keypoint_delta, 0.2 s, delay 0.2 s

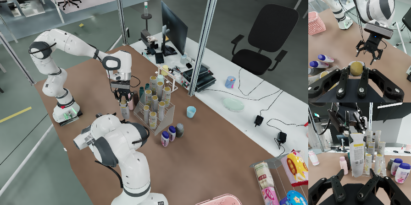R -238 1032 757, 61 22 76, 78 0 -63, 88. L -207 930 789, -8 85 -51, -99 0 16, 40. Camera 1262, 0 76 65, 100 0 0

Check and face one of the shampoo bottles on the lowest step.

R498500497501499499501499499 L500500474580500488503500514
